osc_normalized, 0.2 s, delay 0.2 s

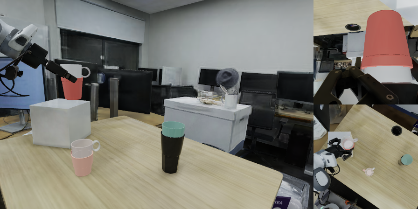R 501 56 271, 77 -29 -56, 35 94 0, 76. Camera 137 -593 336, 80 56 -21, 58 -81 5

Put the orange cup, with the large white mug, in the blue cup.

[0.030, -0.121, 0.020, 0.006, 0.007, -0.039, 0.18]
